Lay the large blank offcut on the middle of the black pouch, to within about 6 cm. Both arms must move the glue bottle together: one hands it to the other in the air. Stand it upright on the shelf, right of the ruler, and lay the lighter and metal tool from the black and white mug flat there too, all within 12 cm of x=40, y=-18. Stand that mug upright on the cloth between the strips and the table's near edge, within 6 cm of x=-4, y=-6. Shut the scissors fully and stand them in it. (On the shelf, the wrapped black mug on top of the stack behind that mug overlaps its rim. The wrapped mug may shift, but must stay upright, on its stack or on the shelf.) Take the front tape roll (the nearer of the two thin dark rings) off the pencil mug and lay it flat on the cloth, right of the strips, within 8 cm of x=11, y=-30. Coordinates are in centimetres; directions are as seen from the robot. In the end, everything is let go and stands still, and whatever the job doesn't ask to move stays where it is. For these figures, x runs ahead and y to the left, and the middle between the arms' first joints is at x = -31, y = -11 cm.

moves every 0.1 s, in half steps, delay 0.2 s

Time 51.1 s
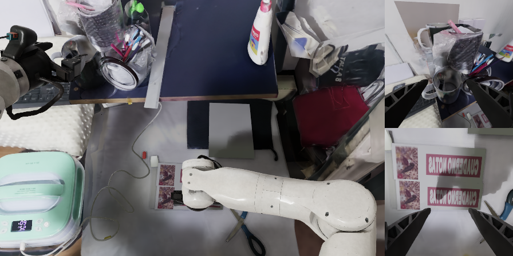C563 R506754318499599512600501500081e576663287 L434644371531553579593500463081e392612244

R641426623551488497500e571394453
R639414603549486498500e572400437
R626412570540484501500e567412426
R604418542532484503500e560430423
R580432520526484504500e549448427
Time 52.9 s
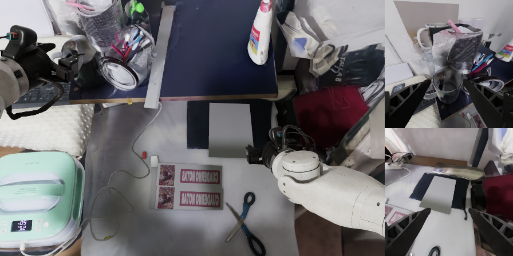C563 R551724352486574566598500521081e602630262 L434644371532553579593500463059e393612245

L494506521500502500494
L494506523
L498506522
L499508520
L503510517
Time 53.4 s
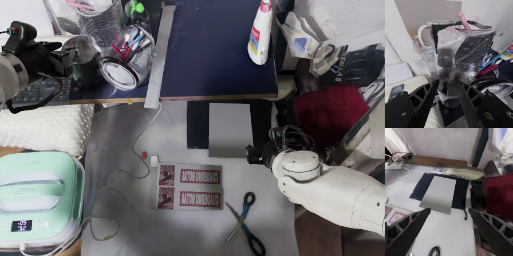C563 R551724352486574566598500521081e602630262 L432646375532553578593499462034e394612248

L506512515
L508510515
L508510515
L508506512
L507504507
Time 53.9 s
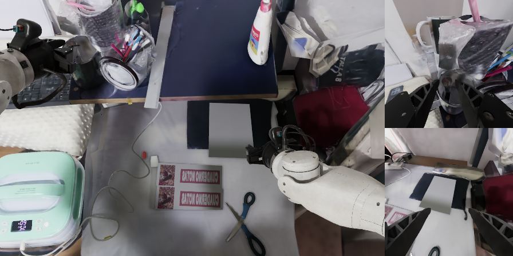C563 R551724352486574566598500521081e602630262 L433649380532553578593500462034e396612252

L506500503500502500466
L504500501500502500466
L502498500502502500479
L502500500502500500479
L502500500500500500479
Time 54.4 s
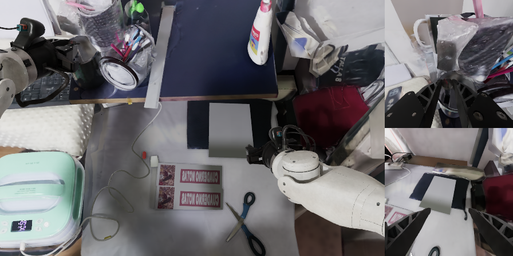C563 R551724352486574566598500521081e602630262 L433650381532553578592500462021e396612253

L502484500
L500470500
L500438500
L500416500
L500396502
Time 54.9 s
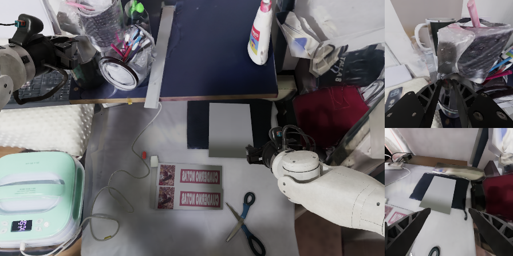C563 R551724352486574566598500521081e602630262 L433647381533554578592499462021e398611253

L496396501
L483400491504506499490
L475404480507510497490
L457414468509514495490
L450420459511520496490
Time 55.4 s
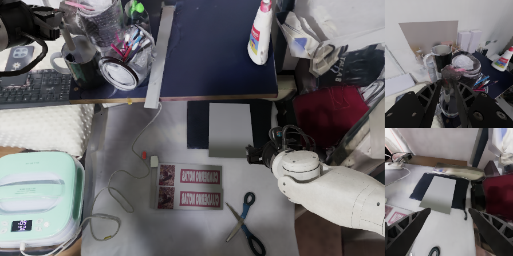C563 R551724352486574566598500521081e602630262 L433623379536553577591499458021e402606253

L442428460509520495490
L446430460509518495490
L458446473509512497490
L470464483507508497490
L485484491
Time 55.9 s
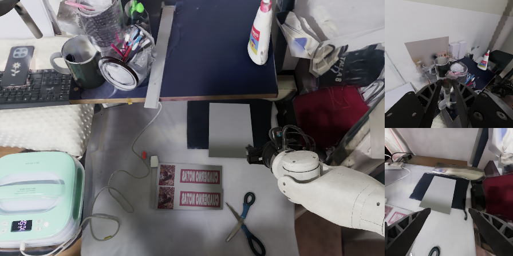C563 R551724352486574566598500521081e602630262 L422605369552546573582499442021e401606250

L492498501e508492499
Le509492497
hold
hold
hold
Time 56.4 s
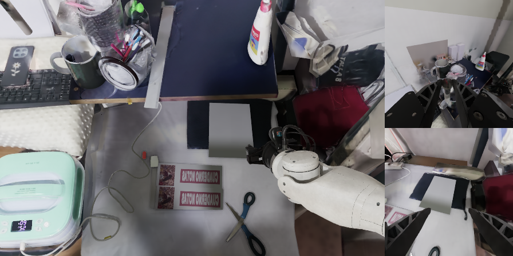C563 R551724352486574566598500521081e602630262 L419602367554544572580499440021e402605250

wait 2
L502504500501498506490e503496496
L511514506501498518490e509490495
L527528511502498537490e519480493
L538536515505500554490e528472489
L545536512509502568490e536466482
L549532512515502580490e541462474
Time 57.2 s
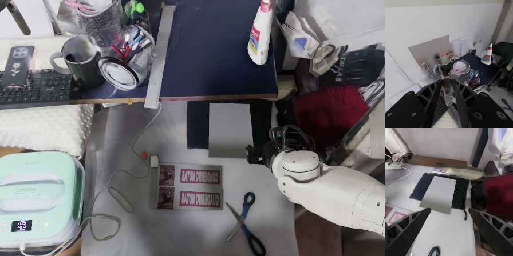C563 R551724352486574566598500521081e602630262 L422605369543551574580516442021e404602249

L555520509524508587490e546458467
L564512503529514594490e551458462
L576504495530520596490e556460459
L596504486533528595490e558464457
L607508478533534591490e559468453
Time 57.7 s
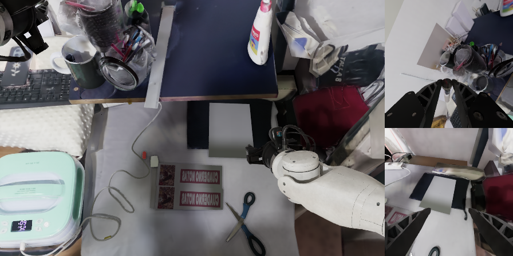C563 R551724352486574566598500521081e602630262 L435608372505552585539577450021e416592241

L615524467528540584490e557474453
L617542457521542577490e554480454
L608558449515542567490e550484458
L595566445511540557490e545488461
L572566449507532544490e536492468
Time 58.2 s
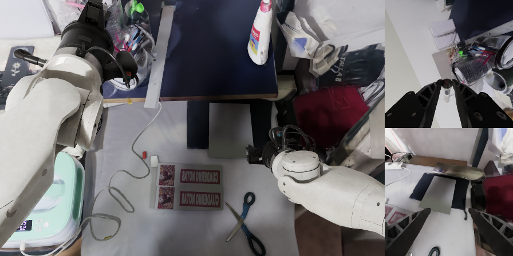C563 R551724352486574566598500521081e602630262 L463611365505528596458588477021e430585230

L550558458501524531490e526496476
L527538474499514518490e516498487
L508516491501506506490e507500495
L500506498
hold
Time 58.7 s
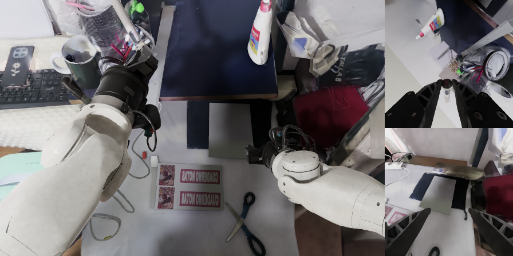C563 R551724352486574566598500521081e602630262 L478623355519527594431572493021e437584224

hold
hold
L504500503500502502490e504500503
L520498514499508508490e508498515
L540496529500518514490e514498535
L560502543501526518490e519500554
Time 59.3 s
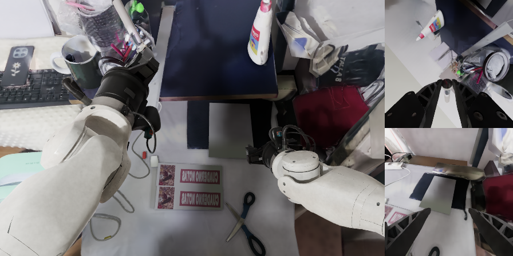C563 R551724352486574566598500521081e602630262 L479624355520528594429571495021e438584225

L573508551500532524490e523502567
L580522552497538530490e527508578
L584534553494540534490e530514586
L578554552492540537490e533522593
L573570547489540541490e535530595
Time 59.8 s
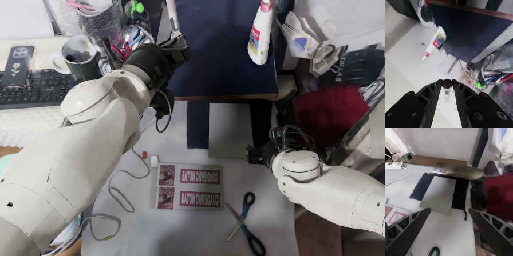C563 R551724352486574566598500521081e602630262 L496628366539536585416553515021e444585240

L560584543487538542490e537538593
L546592538485534542490e536546589
L529596533485530542490e535550583
L518594527485526540490e532552574
L507588521486520536490e528552564
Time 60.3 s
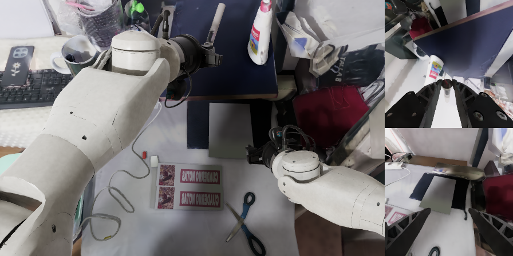C563 R551724352486574566598500521081e602630262 L510649376545563563411522541021e452593262

L501576518487514530490e524550553
L498562514490510525490e521542542
L498544510493506517490e515532529
L499524506496504510490e509520518
L502508502e503508507
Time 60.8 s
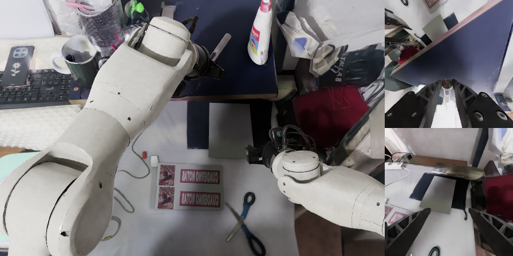C563 R551724352486574566598500521081e602630262 L510670380531581549415502552021e459605276

hold
hold
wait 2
L502504500
L502508500
L502514500
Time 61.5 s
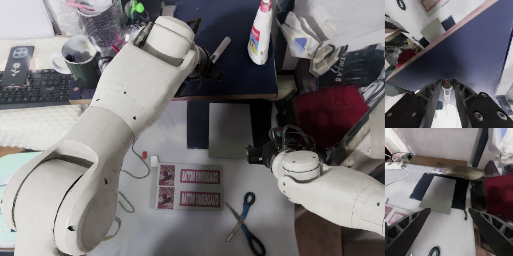C563 R551724352486574566598500521081e602630262 L510672380530583547415500553021e460607278

L502520500
L502518500
L502512500
L500506500500498500515
L500504498500498500515
